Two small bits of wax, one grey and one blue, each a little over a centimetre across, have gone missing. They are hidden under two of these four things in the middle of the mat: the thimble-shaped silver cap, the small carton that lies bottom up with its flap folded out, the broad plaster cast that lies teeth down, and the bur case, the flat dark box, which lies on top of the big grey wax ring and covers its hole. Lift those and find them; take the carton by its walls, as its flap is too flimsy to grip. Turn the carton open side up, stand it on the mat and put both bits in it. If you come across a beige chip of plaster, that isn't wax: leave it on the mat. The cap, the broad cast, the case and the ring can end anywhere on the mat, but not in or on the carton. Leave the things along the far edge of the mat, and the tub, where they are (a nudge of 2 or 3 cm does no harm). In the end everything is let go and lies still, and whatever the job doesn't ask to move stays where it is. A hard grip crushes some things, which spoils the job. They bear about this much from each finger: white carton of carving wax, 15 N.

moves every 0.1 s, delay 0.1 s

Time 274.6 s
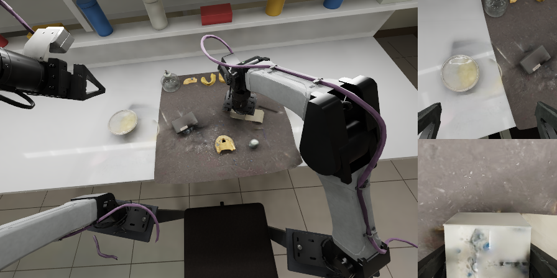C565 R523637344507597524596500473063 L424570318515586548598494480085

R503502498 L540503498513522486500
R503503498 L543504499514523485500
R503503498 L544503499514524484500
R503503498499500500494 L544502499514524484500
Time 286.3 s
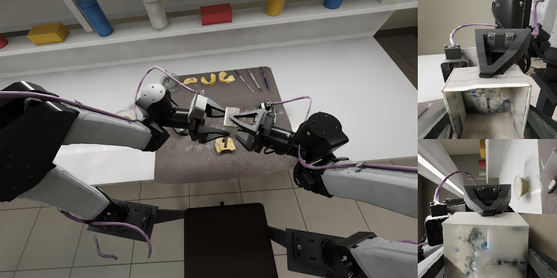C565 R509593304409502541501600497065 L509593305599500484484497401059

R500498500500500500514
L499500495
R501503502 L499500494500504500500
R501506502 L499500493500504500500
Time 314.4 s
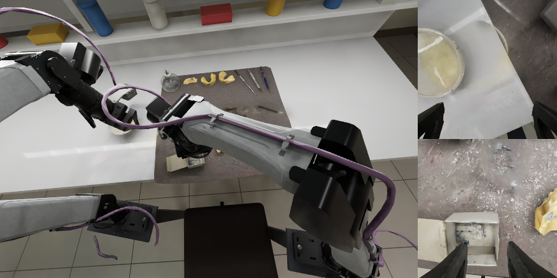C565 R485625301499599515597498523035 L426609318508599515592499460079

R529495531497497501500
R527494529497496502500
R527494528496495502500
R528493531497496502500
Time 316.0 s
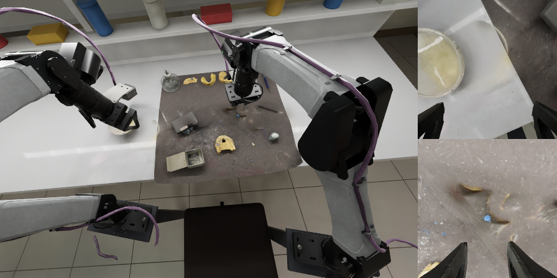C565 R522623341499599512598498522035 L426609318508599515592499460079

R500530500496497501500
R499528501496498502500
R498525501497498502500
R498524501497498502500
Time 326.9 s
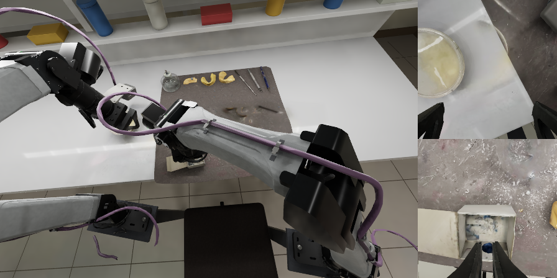C565 R480627295497599512597499526009 L426609318508599515592499460080

R498488501504501501500
R498488500504501501500
R498488501504501501500
R498488500504501501500
R498488500504501501500
R498488500504501501500
R498488500504501501500
R498488500504501501500
R498488500503501501500
R499489501503501502500
R500490502
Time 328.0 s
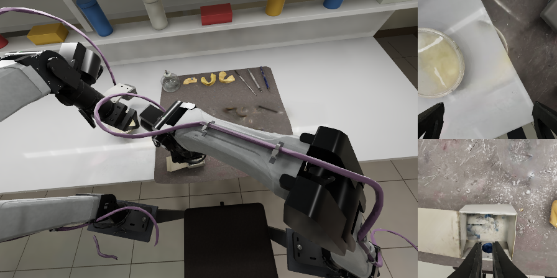C565 R480626295498599514597499525009 L426609318508599515592499460080

R500492502
R499494502
R499494502
R499494502
R499495502
R499495502
R499495502
R499504501
R498514501
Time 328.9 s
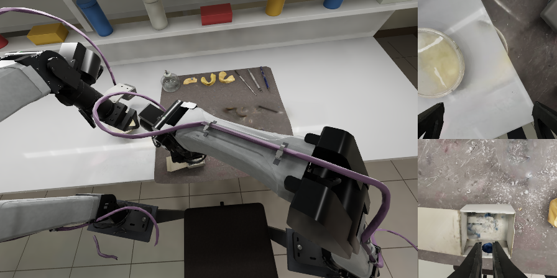C565 R480626295497599515597499525009 L426609318508599515592499460080

R498521501
R496522502
R495523503
R495525502
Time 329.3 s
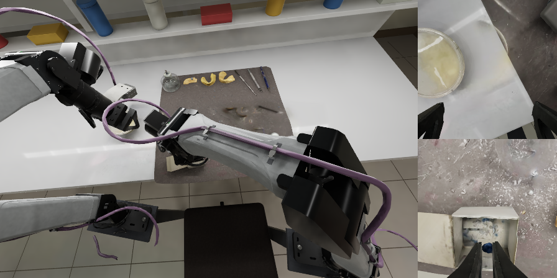C565 R480631295497599515597499524009 L426609318508599515592499460080

R496520502
R497515502
R498512502500499499514
R500512500499499498511
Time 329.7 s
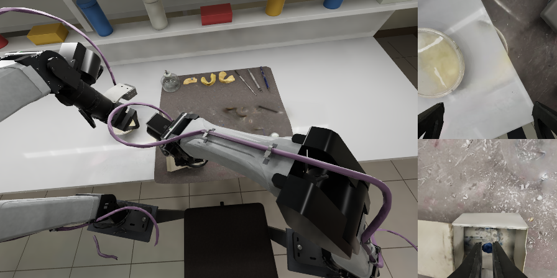C565 R479634295495598517597501524011 L426609318508599515592499460080

R501512500499500498506
R501512500
R501512500
R501512499
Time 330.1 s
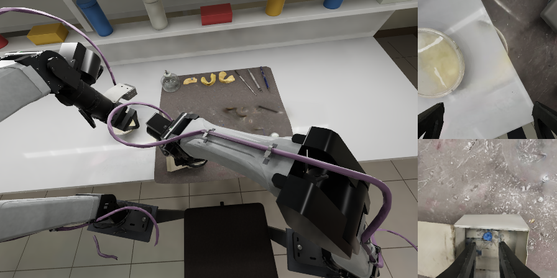C565 R479634295494598517597501524020 L426609318508599515592499460080

R502497499
R501480499
R505463501498499498500
R508450503
R524462507495498497500
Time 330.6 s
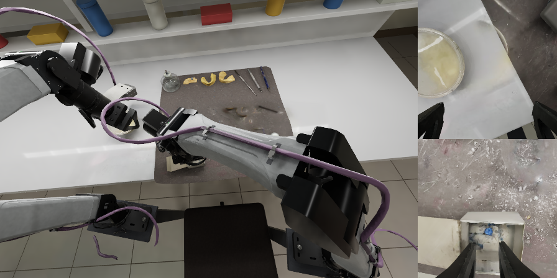C565 R478629296495598517597501524020 L426609318508599515592499460080

R538475511493497496500
R548484516491496496500
R538489513492496498500
R536492509491495498540
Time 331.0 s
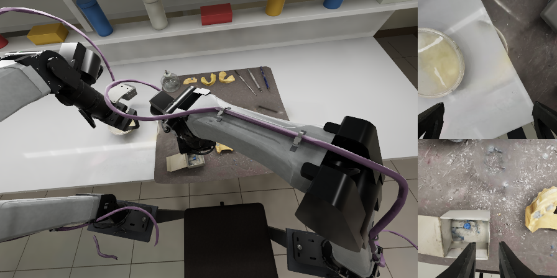C565 R488623301499599513597498524020 L426609318508599515592499460080

R533494507491494499540
R533494505491493500540
R532493506492494500531
R524491504494495501522
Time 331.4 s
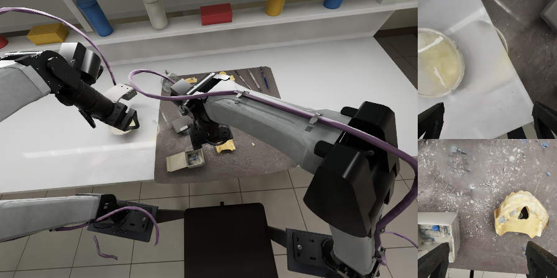C565 R498623305501600506596497527076 L426609318508599515592499460080

R516495501495496501506
R512499498495496502500
R511501497496497502500
R509501499496497502500
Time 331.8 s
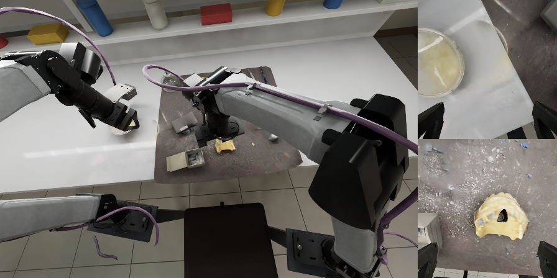C565 R503625306503600502596497529089 L426609318508599515592499460080

R507499503498498503500
R505498504499498503500
R505500503498498503500
R505500503498499503500
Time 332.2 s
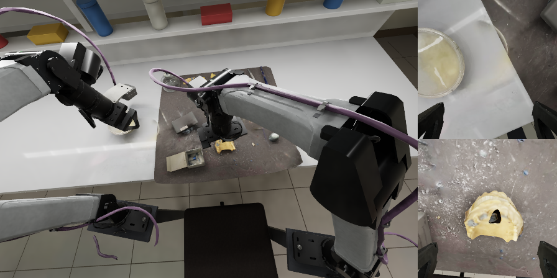C565 R505627307503600500595497531089 L426609318508599515592499460080

R504499503498499503500
R503498502499499503500
R501497500498499503500
R501497499498499503500
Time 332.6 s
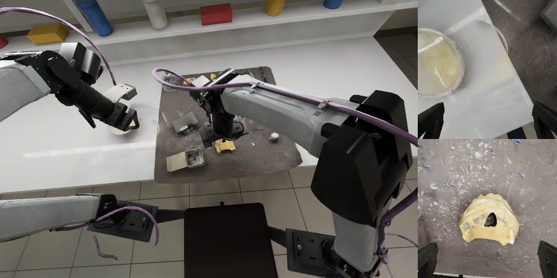C565 R506628307503600500595497531089 L426609318508599515592499460080

R500496500499499503500
R501495500499499503500
R501495500
R501495500
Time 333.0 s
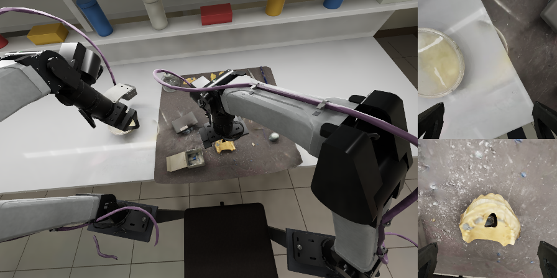C565 R506628307503600500595497531089 L426609318508599515592499460080

R501494500
R501494500
R501494500
R501494500
R501494500
R501494500
R501494500
R501494500
R501494500
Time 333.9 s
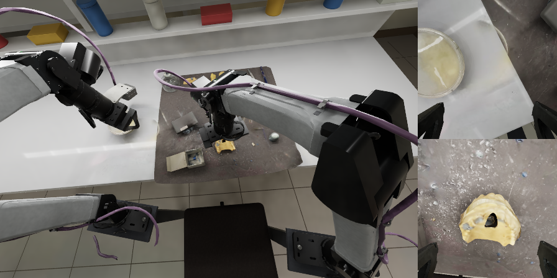C565 R506628307502600499595499532089 L426609318508599515592499460080

R500496499
R500498499
hold
hold
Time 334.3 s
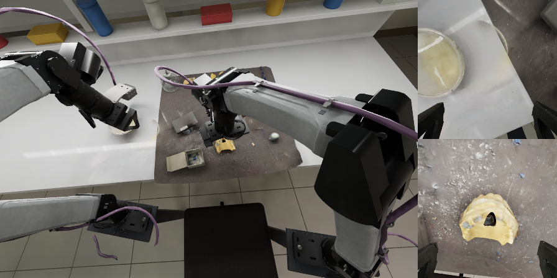C565 R506627308501600500595499532089 L426609318508599515592499460080

R501510499499498500500
R502522498499495500500
R502530498500494500500
R500532501500494500500
R497527504501496501500
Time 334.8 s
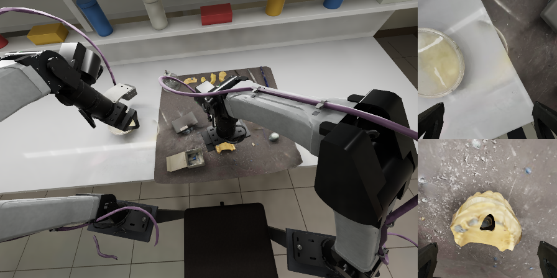C565 R508632306502600498593499536089 L426609318508599515592499460080

R496523506501497501500
R498525503
R499526501
R500524500498500499495
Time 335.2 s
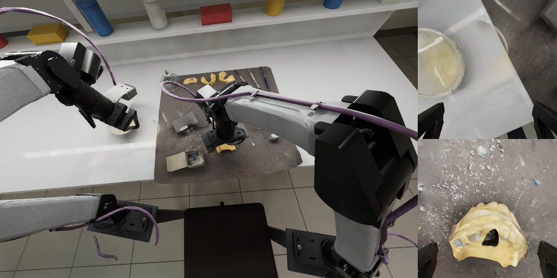C565 R507635307499600501592500538089 L426609318508599515592499460080

R501521499498500498495
R502518499498500498491
R502516499498500498491
R502516498497500498491
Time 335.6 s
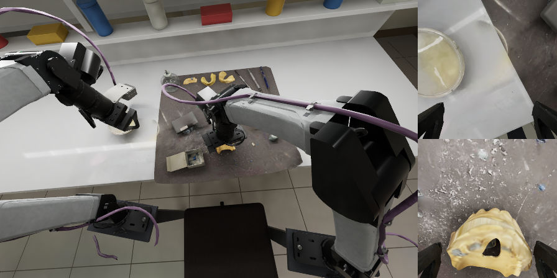C565 R507637307499600501592501539080 L426609318508599515592499460080

R502515497497500498491
R502515498497500498491
R502515498497500498491
R502515498497500498491
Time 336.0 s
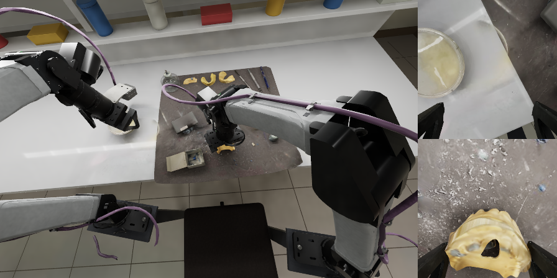C565 R507637308499600502592501539068 L426609318508599515592499460080

R502515498497500498491
R502515498497500498495
R502515498497500498495
R502501498497500498495
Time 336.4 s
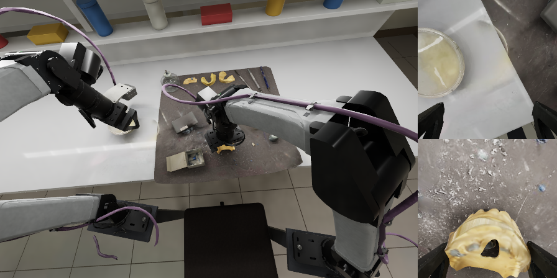C565 R507637308499600502592501539067 L426609318508599515592499460080

R502486498497500498506
R503471499498500498500
R504457500
R515464510
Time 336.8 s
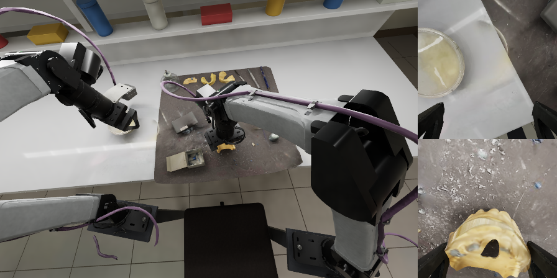C565 R507634308500600500592500539067 L426609318508599515592499460080

R527473518
R535482523
R536489527
R531495528
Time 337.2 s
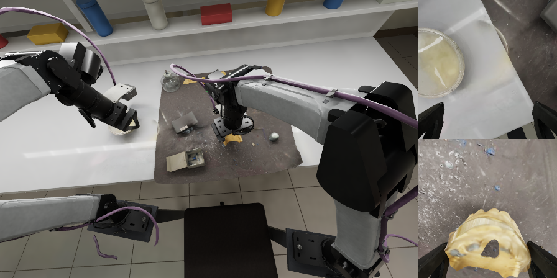C565 R515630314500600498593500537067 L426609318508599515592499460080

R525500525
R515516516
R506530510
R499531504
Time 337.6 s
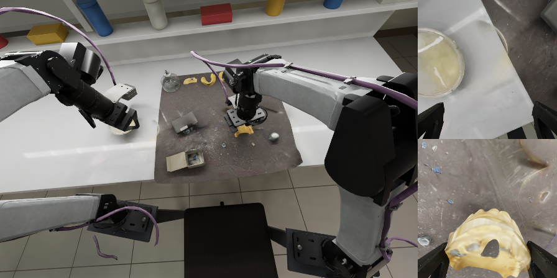C565 R524631321500600499593501536067 L426609318508599515592499460080

R497528501
R496520503
R495518504
R496517503
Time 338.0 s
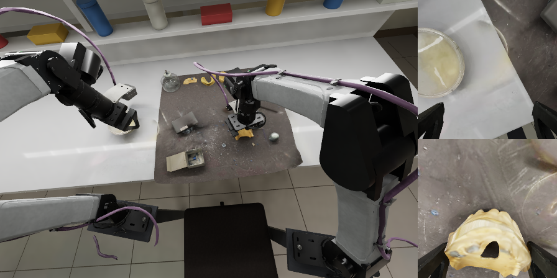C565 R525637320500600497593501538067 L426609318508599515592499460080

R496517503
R496517503501500500522
R496517503501500500522
R497514502500500499513
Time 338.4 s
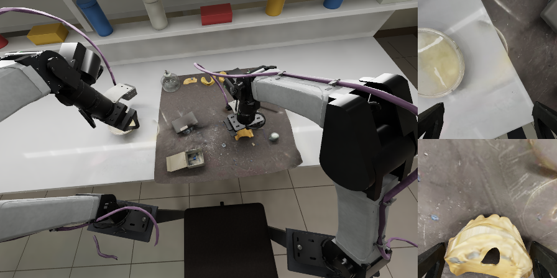C565 R524639321500600499593501538082 L426609318508599515592499460080

R498509500
R498509500
R498509500
R498497500
R498485500
R498470500
R498456500
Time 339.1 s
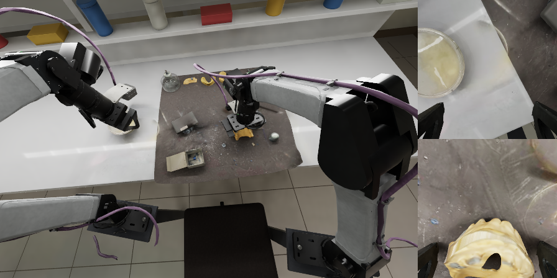C565 R524638322500600499593501538088 L426609317508599515592499460080

R499452498
R501450495
R502462492
R503473492
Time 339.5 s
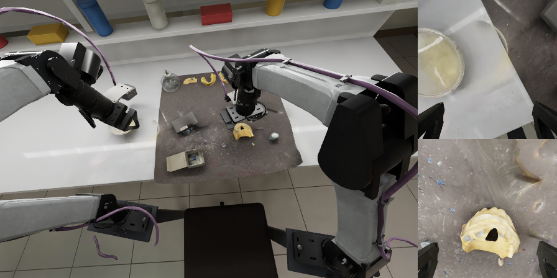C565 R523628324500600499593501538088 L426609317508599515592499460080

R502481492
R501483495
R499483498
R499483499
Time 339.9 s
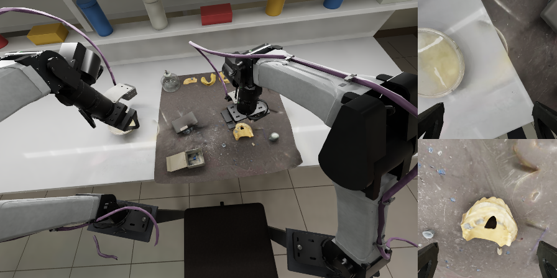C565 R524626322501600496593501538088 L426609317508599515592499460080

R499483499503500501500
R498483500503500501500
R498483500503500501500
R498483499503500501500
R498483500503500501500
R498483499503500501500
R498483500503500501500
R498483499503500501500
R498483500503500501500
R498483499503500501500
R498483500503500501500
R498483500503500501500
R498483500503500501500
R498483500503500501500
R498483499503500501500
R498485500
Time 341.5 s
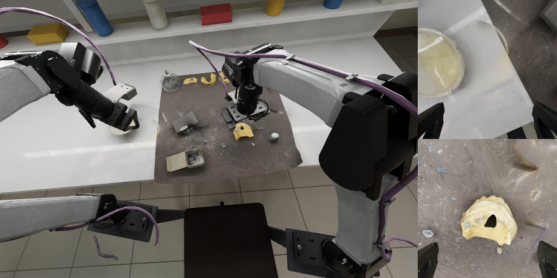C565 R524626322501600496593501538088 L426609317508599515592499460080

R499489500
R499494499
R499496499
R499496499
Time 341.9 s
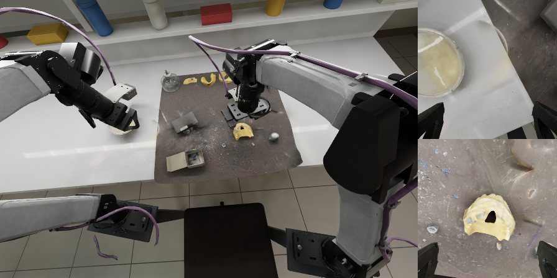C565 R524623322500600498593501538088 L426609317508599515592499460080

R487497489501497500495
R476497480501494500495
R476498479501494500491
R472501477501493500491
R472503477501494500491
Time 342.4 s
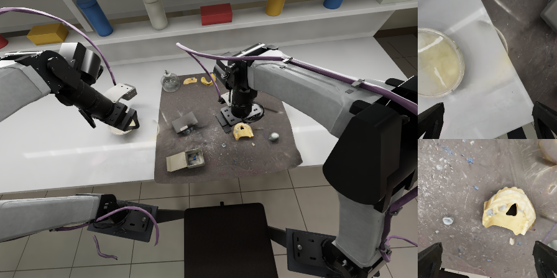C565 R518622316500600498590501544079 L426609317508599515592499460080

R470505475501494500491
R475504481501495500491
R482512488501497500491
R490518495502499500491
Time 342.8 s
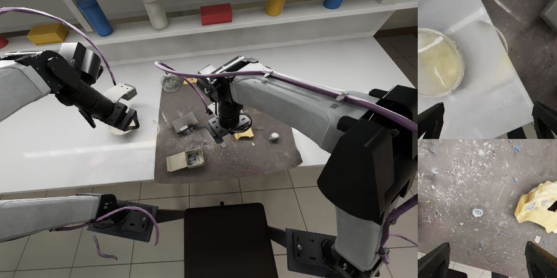C565 R509623309501600497586501552065 L426609317508599515592499460080

R494524496501500500491
R495523498501500500491
R493517500502500501491
R493516501502500501491
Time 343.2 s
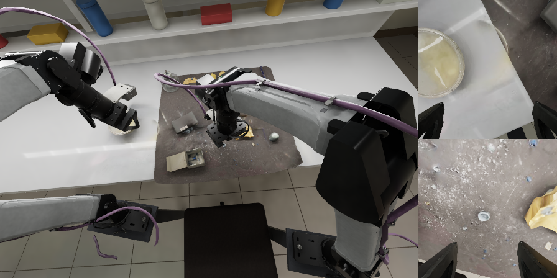C565 R508628307501600498585501553050 L426609317508599515592499460080

R495517500501501500491
R497518500501501500492
R497519499500501499495
R498520498
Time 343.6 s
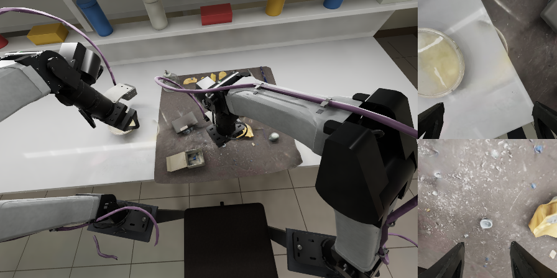C565 R507630308500600499585501552040 L426609317508599515592499460080

R497519499
R498520498
R499519497
R500518497
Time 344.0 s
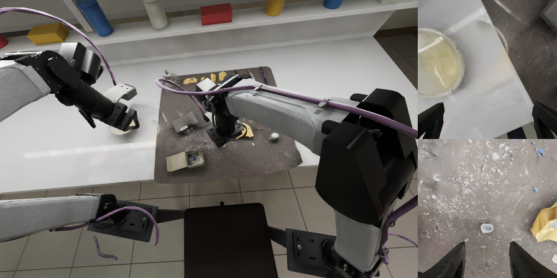C565 R507631308499600500585501552039 L426609317508599515592499460080

R500518497
R500517497
R500517496
R500517496
R500517496
R500517496
R500517496
R500517496
R500517496
R500517496
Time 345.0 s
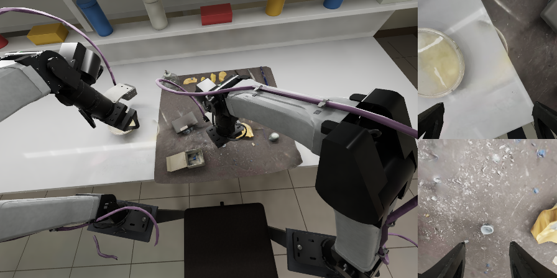C565 R506631308499600500585501552039 L426609317508599515592499460080

R501515497
R501511498
R501504500
hold
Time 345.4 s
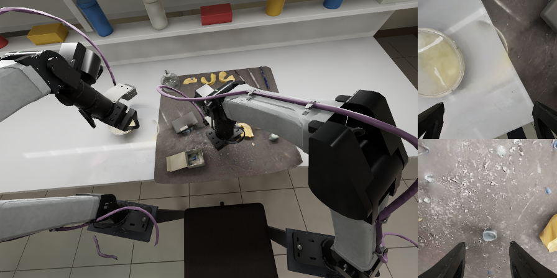C565 R506635307500600498585501552039 L426609317508599515592499460080

hold
R501504501
R501509501
R501512501
R501514501
R501515501
